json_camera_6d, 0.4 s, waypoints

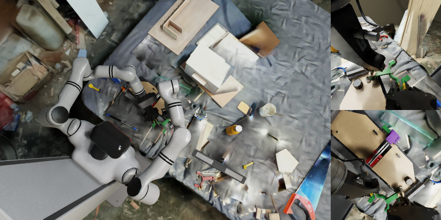R 28 39 1195, 3 42 91, 99 -12 3, 10. L -62 55 1233, 34 73 59, -87 48 -9, 21. Camera 1321, 0 -17 -98
{"right": {"position": [0.028, 0.039, 1.195], "rotation": [-0.120, -0.901, 0.417, 0.992, -0.121, 0.025], "gripper": 0.010}, "left": {"position": [-0.062, 0.055, 1.233], "rotation": [0.343, 0.485, -0.805, -0.875, 0.477, -0.085], "gripper": 0.021}}

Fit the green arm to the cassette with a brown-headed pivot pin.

{"right": {"position": [0.029, 0.042, 1.210], "rotation": [-0.121, -0.901, 0.418, 0.992, -0.121, 0.026], "gripper": 0.000}, "left": {"position": [-0.062, 0.055, 1.233], "rotation": [0.343, 0.486, -0.804, -0.875, 0.477, -0.085], "gripper": 0.000}}
